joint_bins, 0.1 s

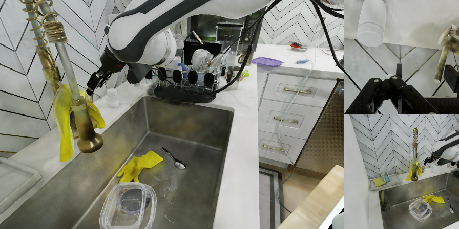R joints 19 30 14 -93 16 163 -32, 710 432 351, 44 48 -76, -72 69 1, 60. Camera 85 534 618, 70 -47 -54, -56 -83 0

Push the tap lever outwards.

128 128 128 128 128 128 128 180
